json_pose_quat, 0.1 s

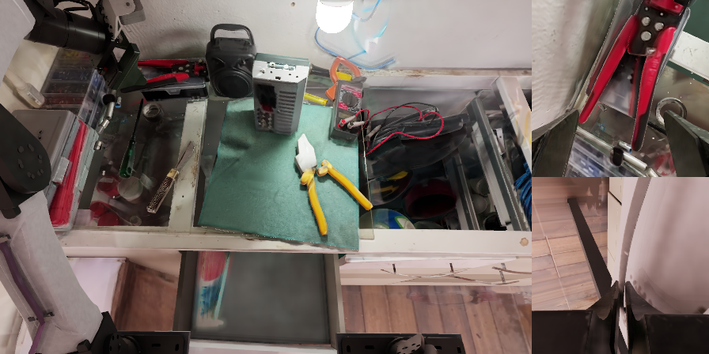R -28 -44 -115, 36 12 -92, 93 8 37, 5. L 548 273 110, 45 -55 -70, -87 -44 -21, 87. Camera 77 -7 568, 41 1 -91, 1 -100 0
{"right": {"position": [-0.028, -0.044, -0.115], "rotation": [0.096, 0.659, 0.727, 0.169], "gripper": 0.005}, "left": {"position": [0.548, 0.273, 0.110], "rotation": [0.111, 0.764, -0.515, 0.372], "gripper": 0.087}}

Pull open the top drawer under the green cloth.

{"right": {"position": [-0.080, -0.033, -0.114], "rotation": [0.073, 0.682, 0.706, 0.178], "gripper": 0.000}, "left": {"position": [0.550, 0.258, 0.101], "rotation": [0.155, 0.760, -0.519, 0.360]}}
